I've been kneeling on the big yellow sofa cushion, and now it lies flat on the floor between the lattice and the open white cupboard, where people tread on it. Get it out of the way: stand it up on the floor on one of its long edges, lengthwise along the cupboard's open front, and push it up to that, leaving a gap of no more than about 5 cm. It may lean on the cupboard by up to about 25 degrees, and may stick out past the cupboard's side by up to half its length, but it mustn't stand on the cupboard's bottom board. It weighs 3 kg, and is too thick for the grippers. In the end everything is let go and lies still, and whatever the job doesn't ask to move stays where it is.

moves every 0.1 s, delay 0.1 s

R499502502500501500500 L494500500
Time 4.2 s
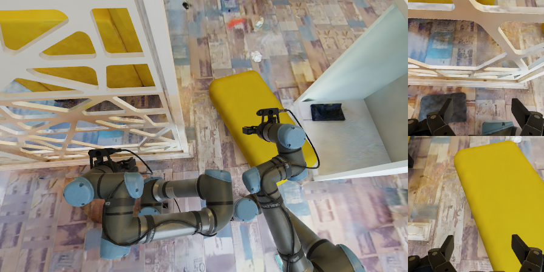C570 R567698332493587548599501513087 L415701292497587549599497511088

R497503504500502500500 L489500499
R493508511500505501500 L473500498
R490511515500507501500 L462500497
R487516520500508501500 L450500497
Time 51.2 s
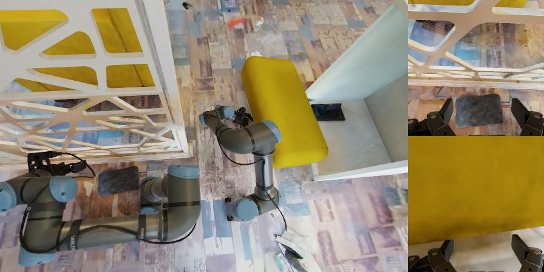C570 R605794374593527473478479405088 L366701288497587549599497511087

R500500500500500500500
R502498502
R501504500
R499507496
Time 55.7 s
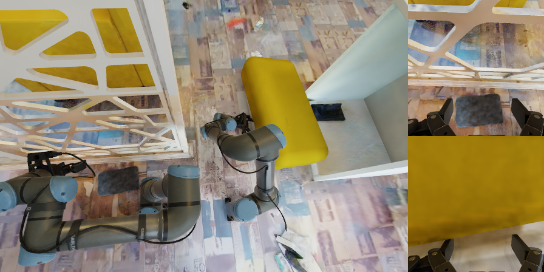C570 R605797373594534495494503400087 L366701288497587549599497511087

R501501501506497499500
R502501501505497499500
R502500501505497499500
R502501501505498499500
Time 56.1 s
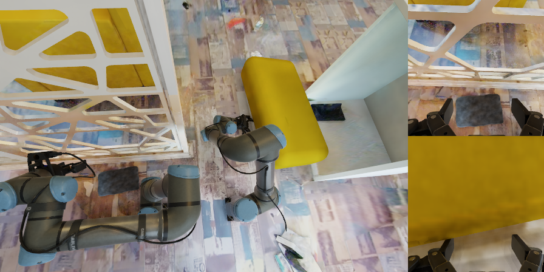C570 R606797374595533500497509400087 L366701288497587549599497511087

R502501501506497499500
R501501501505497499500
R502501501504496499500
R502500501503495499500
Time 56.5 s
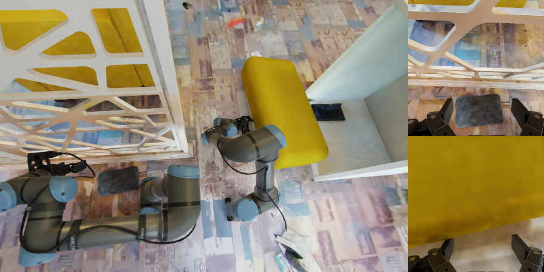C570 R606798374595531506501515401087 L366701288497587549599497511087

R502500502503495500500
R502499502503495500500
R502499502502495500500
R502499501502494499500
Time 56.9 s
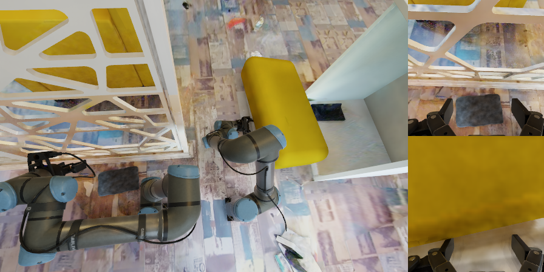C570 R607798375594531513507519402087 L366701288497587549599497511087

R502499501502494500500
R502500501503494500500
R502500502503494500500
R502500502502494499500
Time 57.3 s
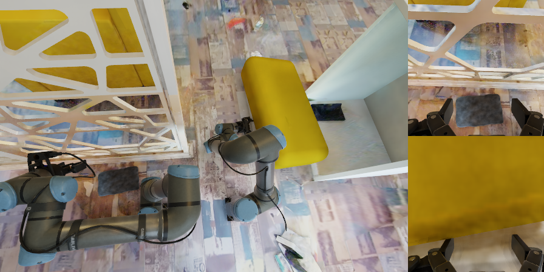C570 R608798375593530521515522403087 L366701288497587549599497511087

R502501501502494499500
R502501500501496500500
R502501500501497500500
hold
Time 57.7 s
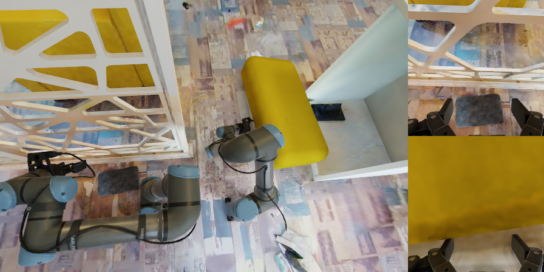C570 R608798376592530527520523405087 L366701288497587549599497511087

hold
hold
hold
R501501499500499500500
R502501500500498499500
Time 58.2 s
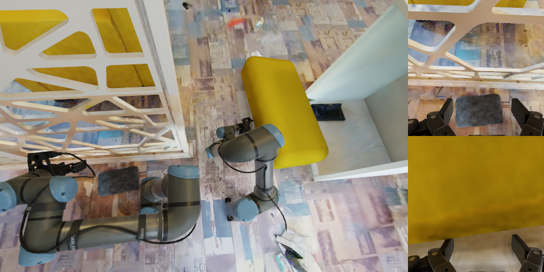C570 R608798376591530528521524405087 L366701288497587549599497511087

R502500500500496499500
R503500501499495499500
R503500500499494500500
R503501501499494499500
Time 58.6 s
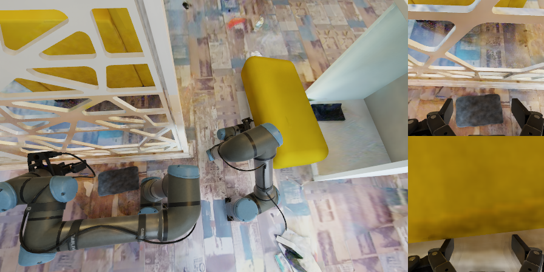C570 R609798376590529533527523406087 L366701288497587549599497511087

R503500500500494499500
R503500500500494499500
R503500500499495499500
R503500500499495499500
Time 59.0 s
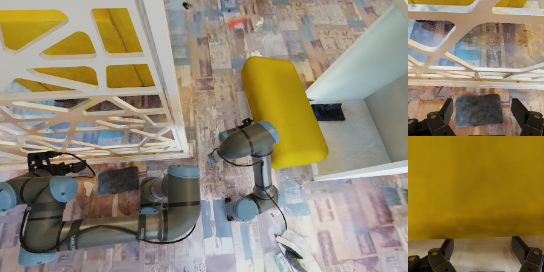C570 R609798377587529540534522409087 L366701288497587549599497511087

R502500499497497498500
R502499498496499498500
R501499498494501498500
R501496499495501498500
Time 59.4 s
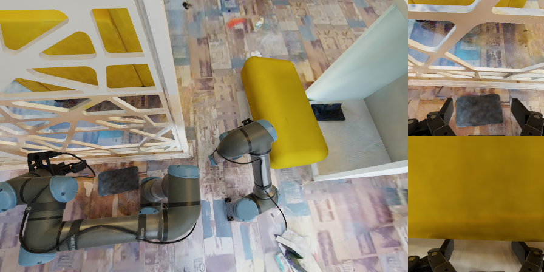C570 R610798376587529540536517408088 L366701288497587549599497511087

R501496499495501498500
R501496499495501498500
R501496499495501498500
R501496499495500498500
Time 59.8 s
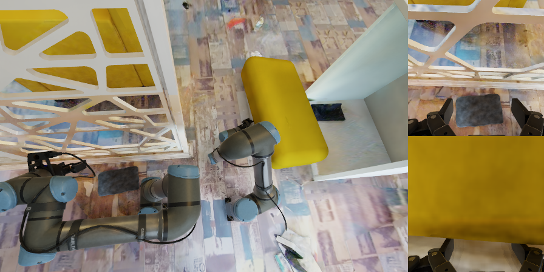C570 R610797376588529537536509407087 L366701288497587549599497511087

R501496499495500498500
R501496499495500497500
R500497499496501498500
R500498499497501498500
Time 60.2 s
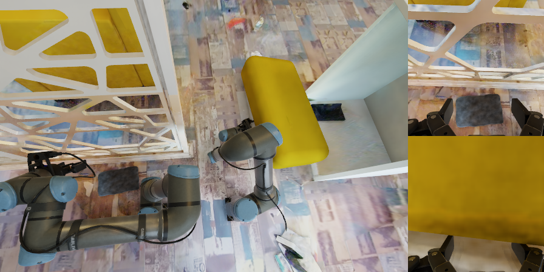C570 R610796376589529535535503407087 L366701288497587549599497511087

R500498500
hold
hold
hold
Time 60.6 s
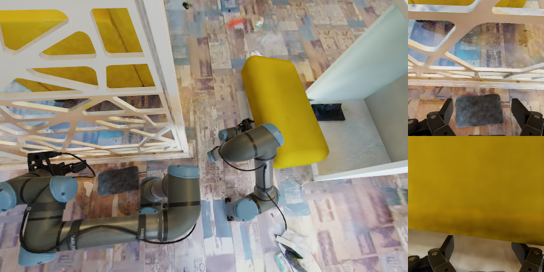C570 R610796375590529534535501406087 L366701288497587549599497511087

hold
hold
R501499500499501500500
R501499500498502499500
R502500499497504498500
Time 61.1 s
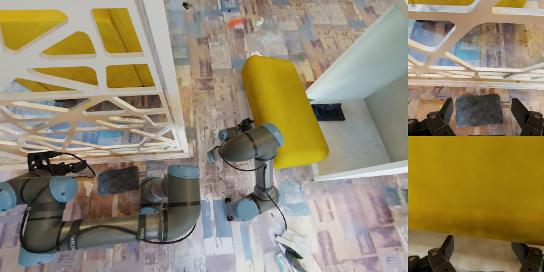C570 R610796375590529532534500406087 L366701288497587549599497511087

R502500499496505497500
R503500499496506497500
R503500500496506498500
R503500500497506498500
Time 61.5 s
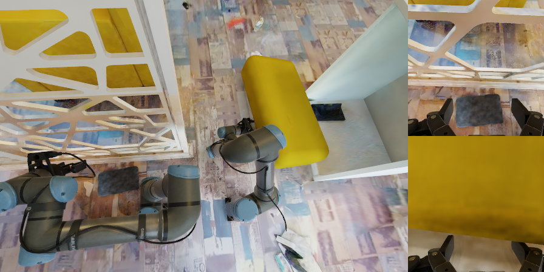C570 R611796375593527525527494404087 L366701288497587549599497511087

R502500500497506498500
R502499500498507498500
R503499499499507499500
R503499499500508500500
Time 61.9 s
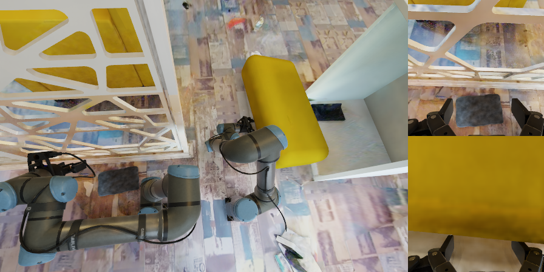C570 R612796375595525516519491402087 L366701288497587549599497511087

R504499499500507500500
R503499499501507499500
R503500499502505499500
R501500499504503500500
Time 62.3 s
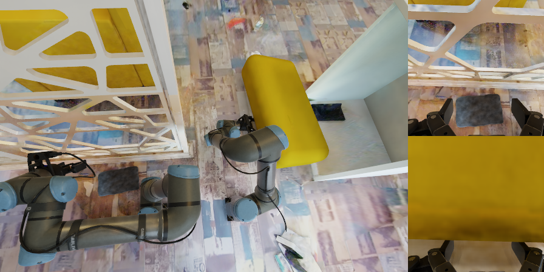C570 R613795375597524509511493401087 L366701288497587549599497511087

R500499500506501501500
R500498500507500501500
R500497500507500500500
R499497501507500500500
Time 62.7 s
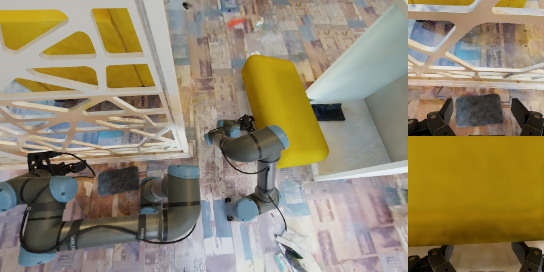C570 R613794375596525510510500400087 L366701288497587549599497511087

R499496501506501500500
R498496500503503501500
R497495500499505501500
R496495500498507500500
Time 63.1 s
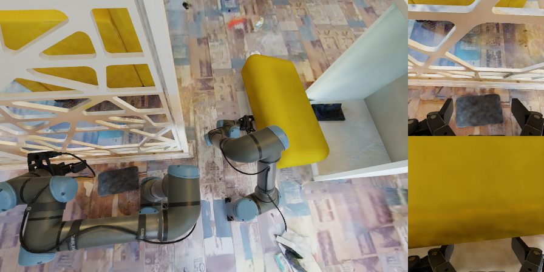C570 R612793375597525508507504400087 L366701288497587549599497511087

R497495499497507500500
R498497499498507500500
R498498498497507500500
R498498499497508500500
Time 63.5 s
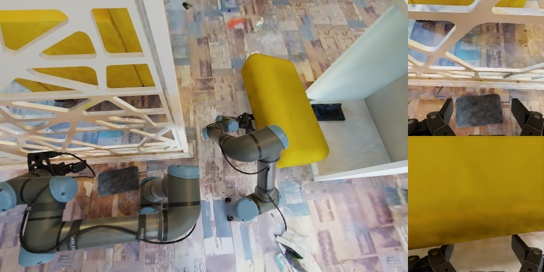C570 R611791375597525499498501400087 L366701288497587549599497511087

R498497498497508500500
R498497498497507500500
R498497498497507500500
R499498499497505500500
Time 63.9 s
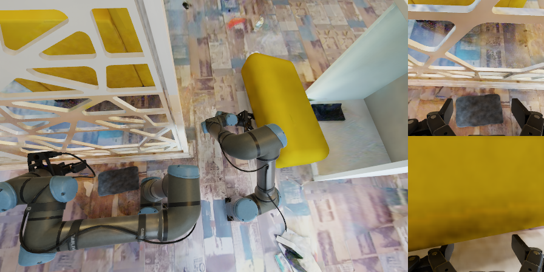C570 R610790374596525489489497401087 L366701288497587549599497511087

R499499499498504500500
hold
hold
hold
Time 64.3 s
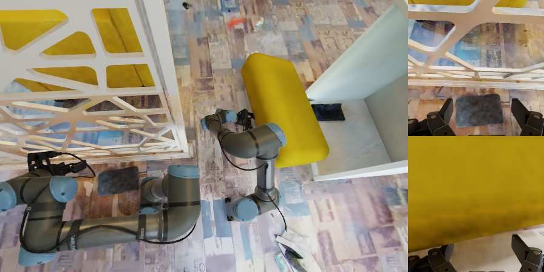C570 R609789374596524485486496401087 L366701288497587549599497511087

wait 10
R500499500
R500497500
R499492501501501501500
R498488502
R497485504502500502500
